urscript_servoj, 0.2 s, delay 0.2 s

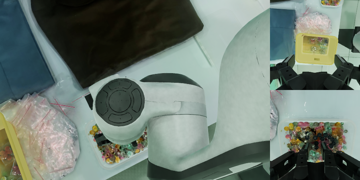R joints 28 9 26 -152 -9 160 20, 232 42 66, -1 1 -100, -3 -100 -1, 26. L joints 1 -41 -1 -154 -1 112 45, 324 308 313, -1 -1 -100, -100 -2 1, 85. Camera 138 66 854, 21 -12 -97, -48 -88 0
servoj([0.4908, 0.1521, 0.4595, -2.6612, -0.1656, 2.7993, 0.3431]) # right
rq_move(177) # right
servoj([0.0183, -0.7167, -0.0170, -2.6925, -0.0190, 1.9594, 0.7801]) # left
rq_move(0) # left

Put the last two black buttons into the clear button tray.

servoj([0.4407, -0.2094, 0.4682, -2.7394, 0.1657, 2.5414, -0.0089]) # right
rq_move(57) # right
